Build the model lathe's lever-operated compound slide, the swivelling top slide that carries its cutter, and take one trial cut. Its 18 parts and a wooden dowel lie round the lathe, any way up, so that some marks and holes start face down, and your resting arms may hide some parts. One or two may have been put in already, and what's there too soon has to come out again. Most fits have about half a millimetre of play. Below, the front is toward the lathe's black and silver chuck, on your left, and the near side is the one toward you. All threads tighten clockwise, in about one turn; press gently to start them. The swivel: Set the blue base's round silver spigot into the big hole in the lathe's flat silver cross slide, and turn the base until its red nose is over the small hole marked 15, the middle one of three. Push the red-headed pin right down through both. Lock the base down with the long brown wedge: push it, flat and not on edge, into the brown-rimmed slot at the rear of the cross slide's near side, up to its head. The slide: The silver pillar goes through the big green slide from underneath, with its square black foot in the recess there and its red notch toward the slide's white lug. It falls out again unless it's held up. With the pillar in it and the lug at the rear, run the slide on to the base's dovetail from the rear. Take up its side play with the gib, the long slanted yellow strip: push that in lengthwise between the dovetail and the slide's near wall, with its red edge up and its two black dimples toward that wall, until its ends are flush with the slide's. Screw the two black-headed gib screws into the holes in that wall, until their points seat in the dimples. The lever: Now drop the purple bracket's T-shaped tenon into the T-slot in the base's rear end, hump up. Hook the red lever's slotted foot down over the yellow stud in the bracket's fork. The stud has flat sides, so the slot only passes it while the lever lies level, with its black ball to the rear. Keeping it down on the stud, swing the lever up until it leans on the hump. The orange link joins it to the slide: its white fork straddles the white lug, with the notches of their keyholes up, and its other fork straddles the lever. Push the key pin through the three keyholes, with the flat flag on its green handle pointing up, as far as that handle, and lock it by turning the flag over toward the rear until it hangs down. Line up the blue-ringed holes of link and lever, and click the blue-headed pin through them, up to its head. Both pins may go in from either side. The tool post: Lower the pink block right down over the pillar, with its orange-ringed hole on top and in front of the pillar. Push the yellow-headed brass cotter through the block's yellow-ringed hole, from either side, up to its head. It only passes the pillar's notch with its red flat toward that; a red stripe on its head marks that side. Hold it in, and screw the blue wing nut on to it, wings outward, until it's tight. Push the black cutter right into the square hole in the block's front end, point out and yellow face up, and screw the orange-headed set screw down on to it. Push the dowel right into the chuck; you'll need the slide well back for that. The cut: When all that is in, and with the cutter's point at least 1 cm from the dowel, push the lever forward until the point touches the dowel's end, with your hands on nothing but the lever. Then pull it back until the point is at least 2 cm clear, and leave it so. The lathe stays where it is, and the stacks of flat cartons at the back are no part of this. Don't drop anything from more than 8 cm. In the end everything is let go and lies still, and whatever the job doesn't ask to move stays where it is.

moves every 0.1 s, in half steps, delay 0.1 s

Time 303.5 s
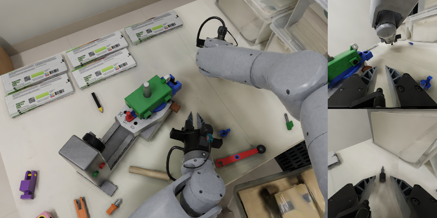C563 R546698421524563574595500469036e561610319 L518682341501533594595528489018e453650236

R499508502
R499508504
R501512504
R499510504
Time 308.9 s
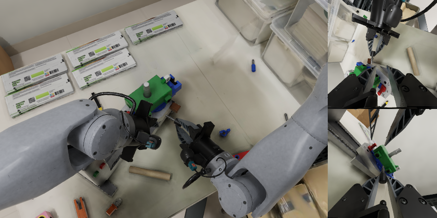C563 R504674331445524580531417547017e582604316 L491667321543584534466550420026e413582246

R483498477504490495490e524520485
R490500480504494495490
R490500482501494496490
R486498485501494498490e517514489
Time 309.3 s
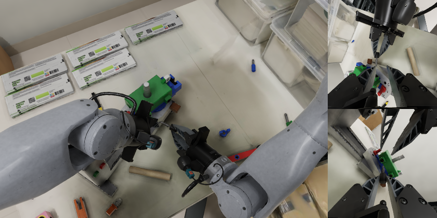C563 R501674327441524577525415546017e585606315 L491667321543584534466550420026e414582247

R488498487503494499490e525518483
R499500491
R498502493501498498490
R494498494
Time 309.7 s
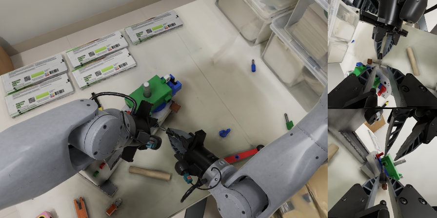C563 R499674324438524575522414546017e587608313 L491667321543584534466550421026e414582247

R493496491501496498490e520512486
R493496491e525514483
R504500499
R501500498
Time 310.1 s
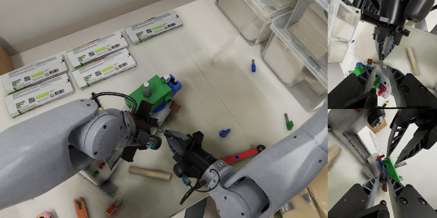C563 R497674323437525574519413546017e589610311 L491667321543584534466550421026e414582247

hold
hold
L506514506
L512526513
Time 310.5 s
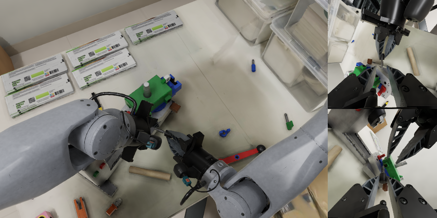C563 R498674322437525574519413546017e590610311 L491667321543584534466550421026e414583247

L516530510
L513526506
L509520505
L507516505
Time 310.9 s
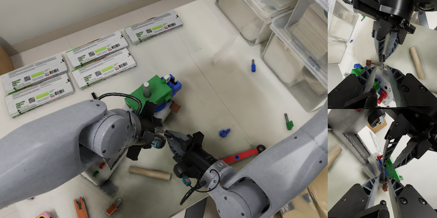C563 R498674322437525574519413546017e590610311 L493672323543584534465550421026e416585250

L506514506
L505510504
L506508502
L506508502
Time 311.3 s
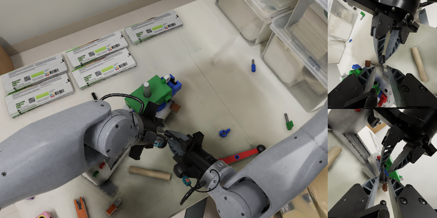C563 R497674322437525574519413546017e590610311 L494674324543584534465550421026e417587252

L505510504
L505510504
L504506501500500500474
L502504501500500500474
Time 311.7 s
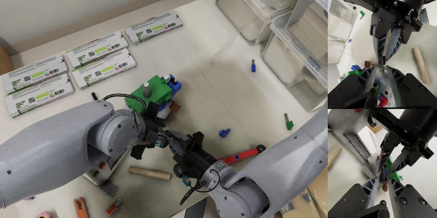C563 R497674322437525574519413546017e590610311 L495676325543584534465550421020e418587253

L500502500500500500487
L500500500500500500491
L500500500500498500491
L500500500500498500491
hold
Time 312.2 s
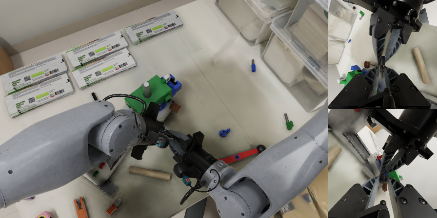C563 R498674322437525574520413546017e590610311 L495676324543584534465550421010e418588253

hold
hold
hold
R500500500501500498514
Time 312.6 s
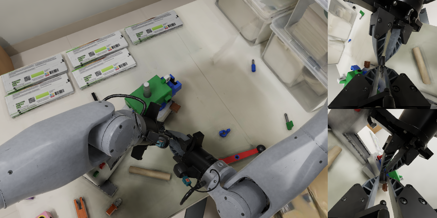C563 R498674322437525574520413546017e590610311 L495676324542584534465550420010e418588253

R498500499501500498511
R498500499500500500508
Re508504494
R502500501504488508500e522492491
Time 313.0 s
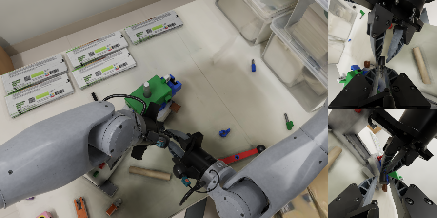C563 R497673322437525573519413546026e590610311 L495676324542584534466550420010e418588253

R506504502506474513500
R516512508507472511500
R515506512509472512500
R513506511511472512500
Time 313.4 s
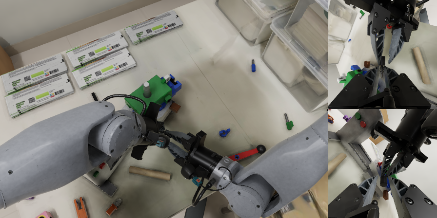C563 R496673320422515560520414547026e594607310 L495676324542584534466550420010e418588253

R511508512511474512500
R509508510508472513500
R508506507508470513500
R507506509506484506500e501506498
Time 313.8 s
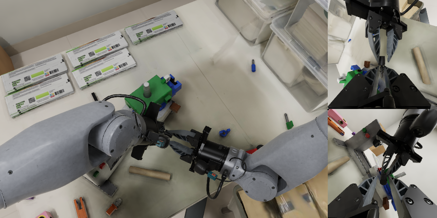C563 R497673321409502542520414547026e594605310 L495676324542584534466550420010e418588253

R504506508e506506496
R503504503
R505504504
R503502503
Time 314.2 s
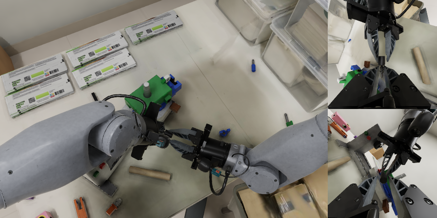C563 R498673321407499538520413546026e594606310 L495676324542584534466550420010e418588253

R503502503
R503502503
R503502503
R501502503
R501502503
R501502503
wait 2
R499500504
R494500506
R494498506
R494498504502500501493
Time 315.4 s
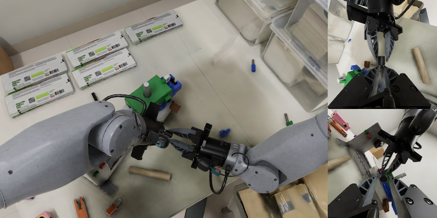C563 R497674322407500538519413546026e594606310 L495676324542584534466550420010e418588253

R497498503502500501493
hold
hold
hold
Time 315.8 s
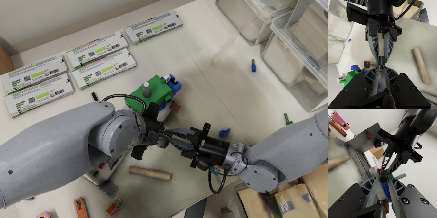C563 R497674322407499538519413545020e594606310 L495676324542584534466550420010e418588253

hold
R500500500500500500480
R500500500500500500480
R500500500500500500484
R500500500500500500484
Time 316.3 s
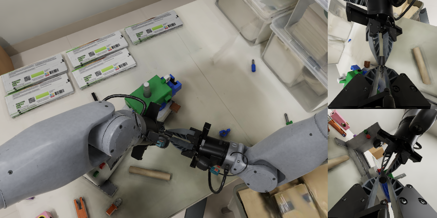C563 R497673322407499538519413545017e594606310 L495676324542584534466550420010e418588253

R500500500500500500484
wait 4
L500500500500500500514
L500500500500500500512
L500500500500500500509
hold
L492486493
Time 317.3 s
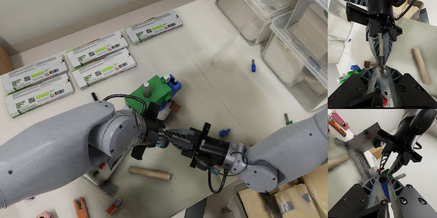C563 R497673322407499538519413545017e594606310 L495676324542584534466550420020e418587253

L485470488
L477462488
L475462487
R497502501497510501490 L466454501500506500500
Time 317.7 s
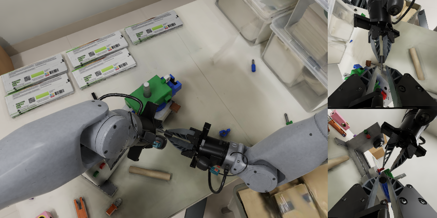C563 R497673322407499538519413545017e594606310 L493671322543584534465550420020e416584250

R495506502497522501490 L457444515497514501500
R492506493497518503490 L455448525499510502500
R491506490495516502490 L447466530499510502500
R492504497496520501490e500530489 L434480530496514501500
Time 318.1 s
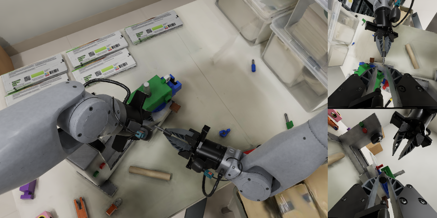C563 R496674324413499550526413543017e592610310 L487661323546585528458548423020e414579247

R491504495495520502490e501534485 L426484536497512501500
R494506498495522502490 L428492536497512501500
R493506495496522501490 L429502534497512503500
R491504497495520502490 L433508534495514502500
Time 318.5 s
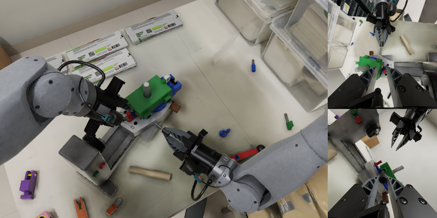C563 R495675325423499563533414539017e591616308 L472658330548585521449546427020e414579247

R492502493497510503490e504526482 L463508521497508501500
R487500500497508501490e507526481 L468526519497508501500
R491506514497514501490 L462542517495516502500
R487504514497514501490 L452550521494514504500
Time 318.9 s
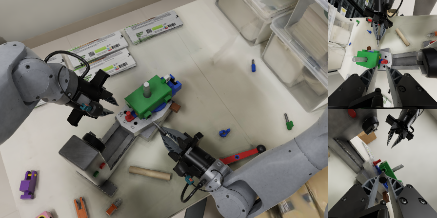C563 R493675326429500571537415537017e590621306 L463661334550585515443545431020e417582251

R489502507497508501490 L472532514497508503500
R494498500e510514484 L485534507497506501500
Re517512481 L490536503497510501500
R506504500 L492540504497508503500
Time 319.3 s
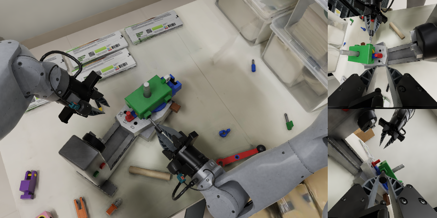C563 R491675327432500574540416536017e589624304 L457668337550586510438543434020e422587256

R505504498 L497530503497506501500
L497524501497506501500
L495522502
Re513508486 L497518501
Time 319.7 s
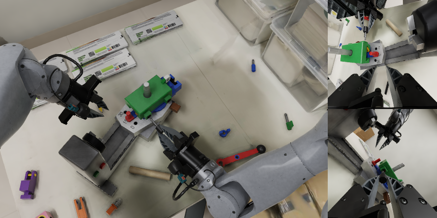C563 R492676327433500574540416536017e590624303 L456673338550586507435542436020e425591259

Re517510483 L500516500497504501500
R506504500 L500514500
R503504499 L500514500
L500512500499504502500
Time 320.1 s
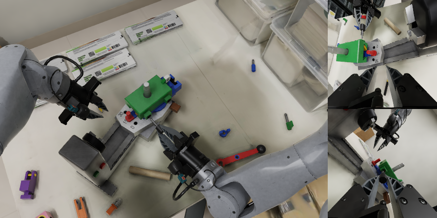C563 R492675327433500574540416536017e592625301 L455675338550587505434542437020e427593261

L500510500
L502508501e506516502
Re507504492 L503506499e502514501
Re507504492 L506502500
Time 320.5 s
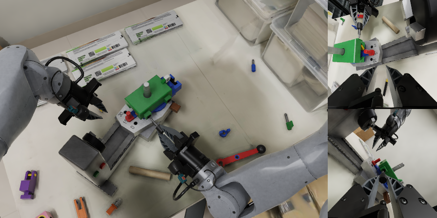C563 R492675327433500574540416536017e592626301 L455677338549587504433541438020e428595261

R504502501
hold
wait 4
Re516512478
Re531524454
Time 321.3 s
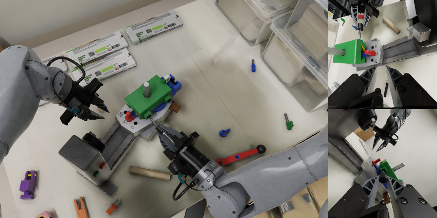C563 R491675327432500574540416536017e594627299 L455677338549587504433541438020e428596261

R508506501e537528441
R510510497e534528438
R510510497e529528436
R507510498e525528435
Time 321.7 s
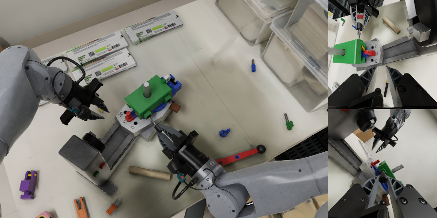C563 R491674328432499573540415535017e600632288 L455677338549587504433541438020e428596261

R505508498e520528431
R506508496e514528429
R506508496e510526427
R504506495e506526428
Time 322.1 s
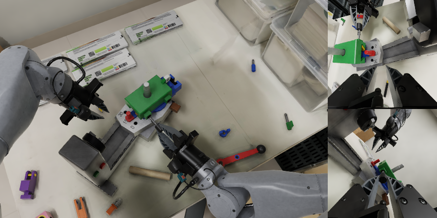C563 R491675328432499573539415535017e604637275 L455677338549587504433541438020e428596261

R503506497e500524428
R503504497e496524427
R503504497e492522427
R503504497e485520427
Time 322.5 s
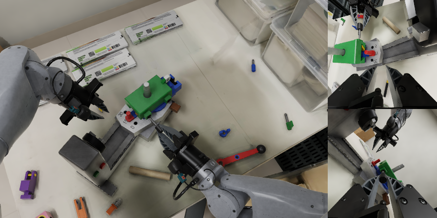C563 R491675328432500573539415536017e603642261 L455677338549587504433541438020e428596261

Re481520428
Re476518428
Re472516429
hold
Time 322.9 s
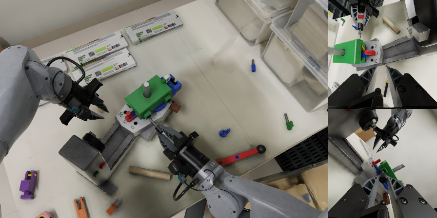C563 R491675327432500573539415536017e600645248 L455677338549587504433541438020e428596261

hold
hold
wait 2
R500500500528500469490
R500500500558500438490
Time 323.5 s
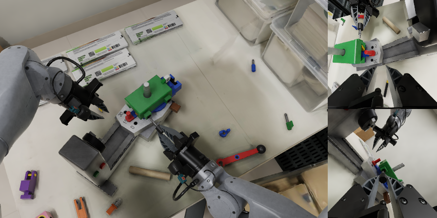C563 R492676327433500574536412532017e599646244 L455677338549587504433541438020e428596261

R498498499565498429490
R497498501565498429490
R496496501565498429490
R496496501565498429490
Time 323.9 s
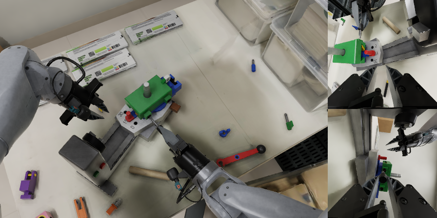C563 R492677327433501575484402487017e601644251 L455677338549587504433541438020e428596261

R497494501565498429490
R497494501565498429490
R497494501564498431490
R498496499564500431490
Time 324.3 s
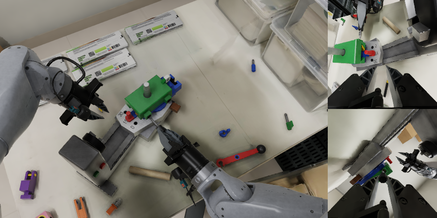C563 R492676327433501574440441446017e603642259 L455677338549587504433541438020e428596261

R498498499565500429490
R498500499563500429490
R499500504535500461490
R496500505507500492490
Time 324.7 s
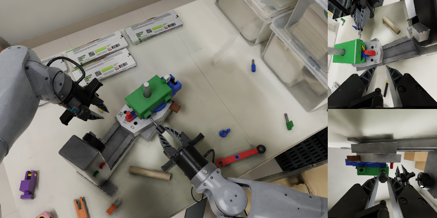C563 R492676328433500575426504433017e603642261 L455677338549587504433541438020e428596261

R496500505
R494500504e500496523
R491500507e497498527
R487498512
